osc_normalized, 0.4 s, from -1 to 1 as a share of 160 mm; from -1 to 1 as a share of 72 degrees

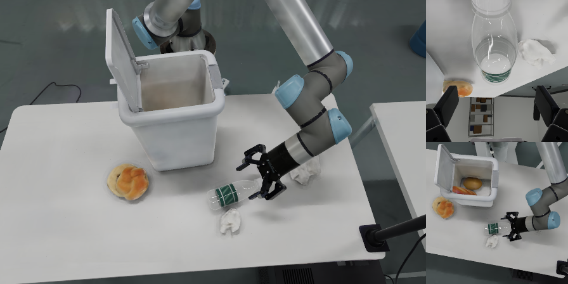R 507 449 91, 53 -52 -67, 70 71 0, 87. Camera 797 476 864, -43 -19 -88, -42 91 1

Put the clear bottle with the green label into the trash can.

[-0.012, -0.001, -0.181, -0.004, -0.003, -0.004, -0.99]
